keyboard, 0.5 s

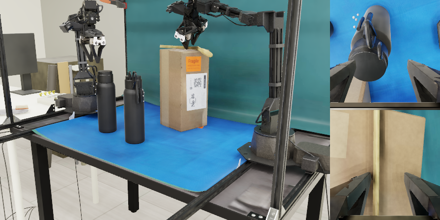R 101 83 1406, -8 81 58, 69 -37 62, 38. L -287 138 1324, 0 100 -1, -57 1 82, 59. Camera 438, 0 25 97, 100 0 0

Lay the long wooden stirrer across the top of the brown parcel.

R> d1 r9 s1 z10
